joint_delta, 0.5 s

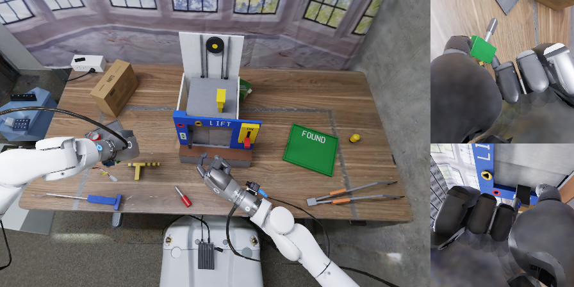R joints -69 -40 -31 -119 -147 -8 -14, 455 15 168, 98 11 -18, -1 -83 -56, 33, tips -54 -138 239, -50 -180 238, -21 -141 139, -5 -146 136, 10 -156 126. L joints 54 71 1 -123 49 -46 -47, 449 317 172, 27 56 -78, 69 -68 -25, 37, tips -48 140 229, -49 189 228, -19 147 133, 2 149 132, 19 156 121. Camera 150 12 880, 44 -1 -90, 1 -100 2

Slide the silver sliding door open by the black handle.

R549604426610427433495503t500500500 L304455641474394425383463
